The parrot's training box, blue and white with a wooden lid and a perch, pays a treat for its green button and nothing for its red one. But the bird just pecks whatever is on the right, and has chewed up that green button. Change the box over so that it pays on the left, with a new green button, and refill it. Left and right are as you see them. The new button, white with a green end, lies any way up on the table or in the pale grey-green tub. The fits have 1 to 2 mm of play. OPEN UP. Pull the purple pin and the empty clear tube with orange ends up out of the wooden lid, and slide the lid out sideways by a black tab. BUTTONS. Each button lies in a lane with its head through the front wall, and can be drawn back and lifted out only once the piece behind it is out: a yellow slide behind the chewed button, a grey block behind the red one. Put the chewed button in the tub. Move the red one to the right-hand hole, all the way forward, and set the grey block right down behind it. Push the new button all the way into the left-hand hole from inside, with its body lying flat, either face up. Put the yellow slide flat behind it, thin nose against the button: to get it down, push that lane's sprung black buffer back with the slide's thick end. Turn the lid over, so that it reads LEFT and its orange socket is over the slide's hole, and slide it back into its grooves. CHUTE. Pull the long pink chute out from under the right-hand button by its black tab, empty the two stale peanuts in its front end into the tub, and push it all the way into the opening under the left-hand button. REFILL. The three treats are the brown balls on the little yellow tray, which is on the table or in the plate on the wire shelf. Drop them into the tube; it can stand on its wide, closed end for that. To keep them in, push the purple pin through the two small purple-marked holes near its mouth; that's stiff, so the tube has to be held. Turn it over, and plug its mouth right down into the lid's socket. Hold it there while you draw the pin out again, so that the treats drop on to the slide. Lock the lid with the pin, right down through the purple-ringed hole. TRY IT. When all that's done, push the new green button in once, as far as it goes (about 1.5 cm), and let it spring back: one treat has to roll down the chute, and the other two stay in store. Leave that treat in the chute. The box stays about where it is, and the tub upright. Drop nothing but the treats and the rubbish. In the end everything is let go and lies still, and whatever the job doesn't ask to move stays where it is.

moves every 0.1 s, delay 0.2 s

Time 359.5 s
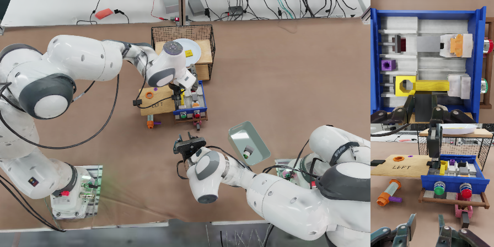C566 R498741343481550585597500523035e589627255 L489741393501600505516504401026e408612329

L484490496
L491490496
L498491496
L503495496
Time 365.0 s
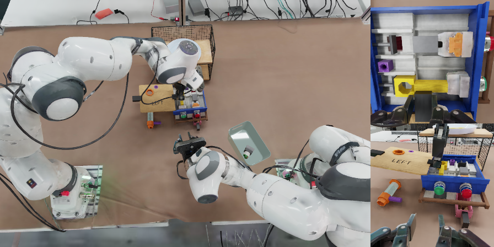C566 R498741343481550585597500523035e589627255 L489740393486599503513505401026e413617331

L502507501
L502507501
L502506501
L502506501
L502506501
L502506501
L502506500
L501506500
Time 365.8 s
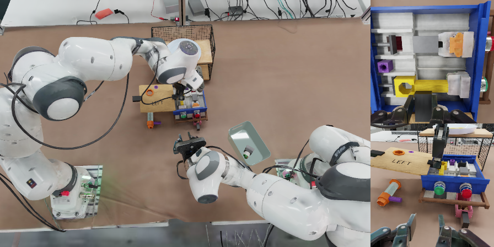C566 R498741343481550585597500523035e589627255 L489740393486599503513505401026e414617331

L501506500
L501506500
L501506500
L501506500
L501506500
L500505500500501497490
L500504500500501495490
L500504500500501493490
L499503499500501492490
L497502498500501491490
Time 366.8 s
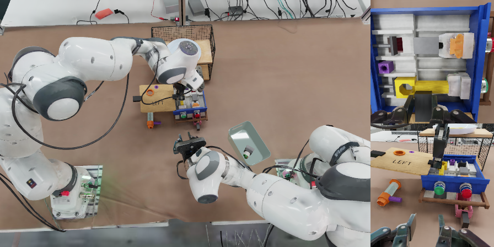C566 R498741343481550585597500523035e589627255 L490740394487599504513506401026e414617331

L496501498500501490490
L495500497499501490490
L494499497499501490490
L494499497498501492490
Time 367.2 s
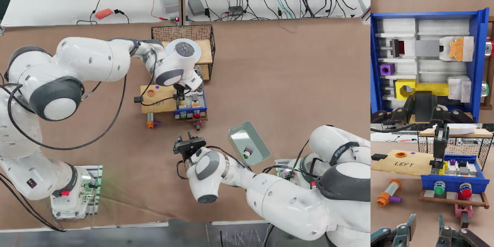C566 R498741343481550585597500523035e589627255 L491741394492599507513507401026e412615330

L494500497498501493490
L494500497498500495490
L494500497498500496490
L494500497498500496490
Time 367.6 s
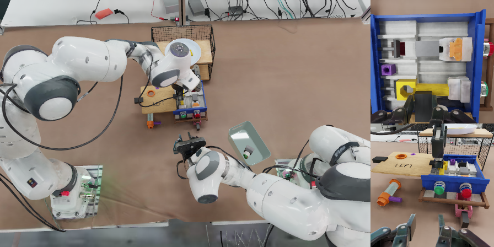C566 R498741343481550585597500523035e589627255 L491740394497600507513507401026e411614329

L494500497498500496490
L494500497498500496490
L494500497498500497490
L494500497498500497490
L494500497498500497490
L494500497498500497490
L494500497498500497490
L494500497498500497490
L494500497498501496490
L493501497497501496490
L493501497497501496490
L492501497497502495490
L492501497497502495490
L491502497497502495490
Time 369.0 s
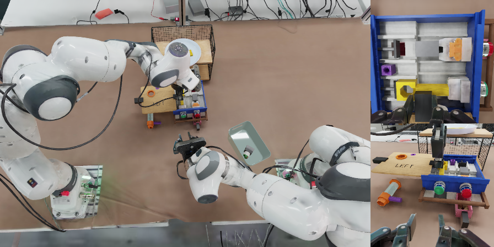C566 R498741343481550585597500523035e589627255 L491740394498600507513507401026e410614329

L491502497498502496490
L491502497498502497490
L491502497498502497490
L491501497498502497490
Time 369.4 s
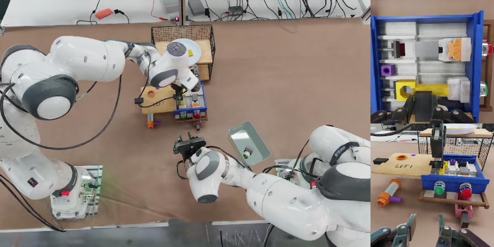C566 R498741343481550585597500523035e589627255 L491740394500600506512506401026e410613329

L491501497498502497490
L491501497498502497490
L491501497498502497490
L491501497498502497490
L491501497498502497490
L491501497498502497490
L491501497498502497490
L491501497498502497490
L491501497498501497490
L494501497498502498490
L498501498498502498490
L501501498498502498490
L504501498498502498490
L505501498498502498490
L507501499498502498490
L510501499498502498490
L511501499498502498490
L511501499498502498490
L511501499498502498490
L511501499498502498490
L511501499498502498490
L511501499498502498490
L511501499498502498490
L511501499498502498490
L511501499498502498490
L511501499498502498490
L511501499498502498490
L511501499498502498490
L511501499498502498490
L511501499498502498490
L509501499498502498490
L508501499497502498490
L506501498497502498490
L504502498497502498490
L507501498497502498490
L509501498497502498490
L511501499497502498490
L514501499497502498490
L516501499497502498490
L518501500497502498490
L518501500498502498490
L516500500498501498490
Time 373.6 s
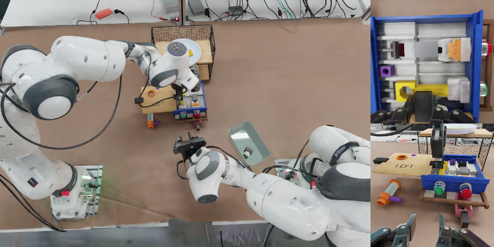C566 R498741343481550585597500523035e589627255 L491741394499600506511506401026e410614330

L512500499498501498490
L509500499
L508500499
L508500499
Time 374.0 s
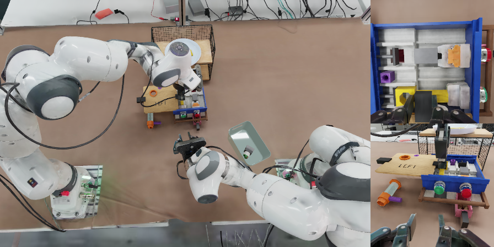C566 R498741343481550585597500523035e589627255 L494741394500600506511506401026e411615330

L508500499
L508500499
L508500498
L508500499
L508500499
L508500499
L508500499
L508500498
L513499499499500498490
L519498500
L526498500500500497490
L530498501
L531498501
L531498501
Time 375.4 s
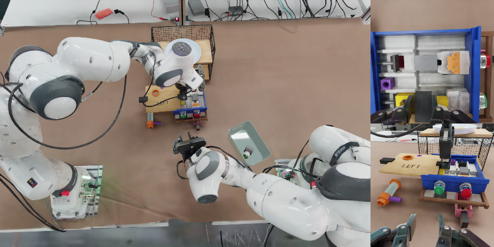C566 R498741343481550585597500523035e589627255 L497741395501600507510506401026e413616331

L522498501
L520498501499497500490
L517497501499497500490
L517497501499497500490
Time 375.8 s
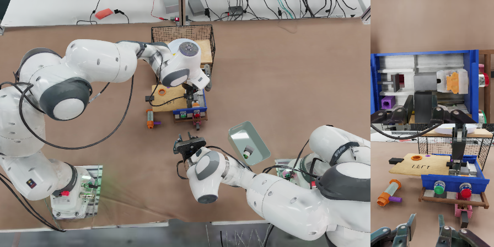C566 R498741343481550585597500523035e589627255 L505741395503600507509507401026e416620332

L514497501
L513497501
L512497500
L514497501
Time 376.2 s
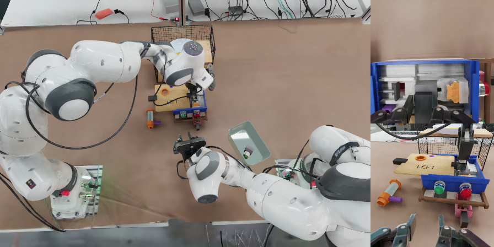C566 R498741343481550585597500523035e589627255 L508741396503600507509506401026e418622333

L517497501
L520497501
L515497500
L509497500
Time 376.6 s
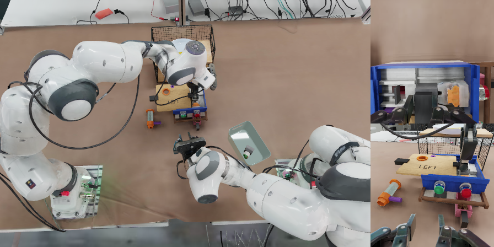C566 R498741343481550585597500523035e589627255 L510741396503600506509506401026e419623333

L504497500
L502497500
L501497500
L501497500
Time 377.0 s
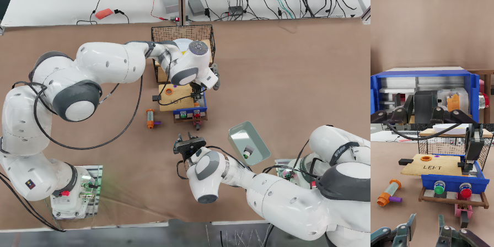C566 R498741343481550585597500523035e589627255 L513741396503600507509506401026e421625334

L501497500
L500497499
L499497499
L498497498
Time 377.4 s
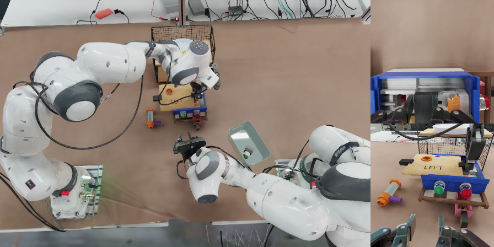C566 R498741343481550585597500523035e589627255 L514741397503600507510506401026e421625334

L498497498
L498497498
L498497498
L498497498
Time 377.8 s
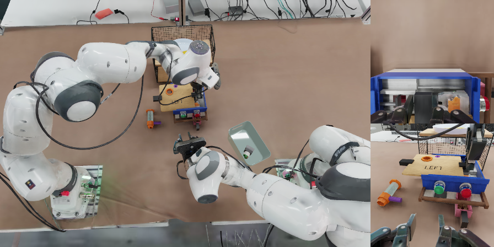C566 R498741343481550585597500523035e589627255 L514741397503600507511506401026e421626334

L498497499
L507497499
L516498500
L525498501
L531499502
L531500502
L529500503
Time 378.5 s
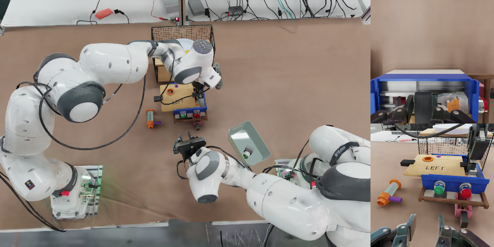C566 R498741343481550585597500523035e589627255 L516741396501600506511506401026e423627334

L525500503
L521500502
L517500502
L516500502
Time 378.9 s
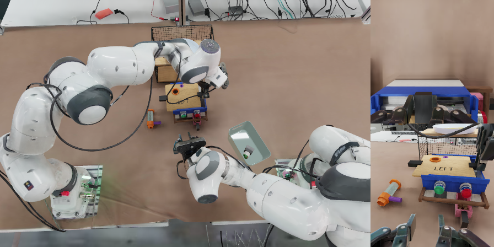C566 R498741343481550585597500523035e589627255 L522741397501600506511506401026e426632335

L516500502
L516500502
L516500502
L513500502
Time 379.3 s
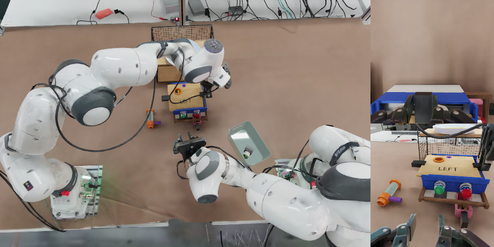C566 R498741343481550585597500523035e589627255 L525741397501600506511506401026e428634335

L511500502
L508500502
L507500502
L506500502
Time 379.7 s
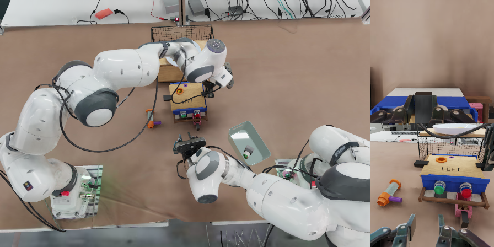C566 R498741343481550585597500523035e589627255 L527741397501600506511506401026e429636335

L506500502
L506500502
L506500501
L505500501
